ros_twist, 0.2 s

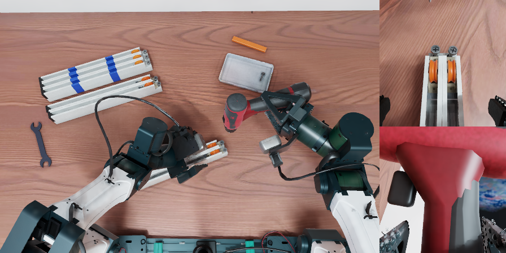R 309 -133 261, 67 74 -9, -7 18 98, 61. L 248 24 83, 29 -72 -63, -93 -37 -1, 80. Camera 21 10 900, 34 4 -94, 1 -100 -4

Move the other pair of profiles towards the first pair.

right_twist: {linear: {x: 0.000, y: 0.000, z: 0.000}, angular: {x: 0.00, y: 0.00, z: 0.00}}
right_gripper: {position: 0.020}
left_twist: {linear: {x: -0.001, y: -0.001, z: -0.038}, angular: {x: 0.00, y: 0.00, z: 0.00}}
left_gripper: {position: 0.080}
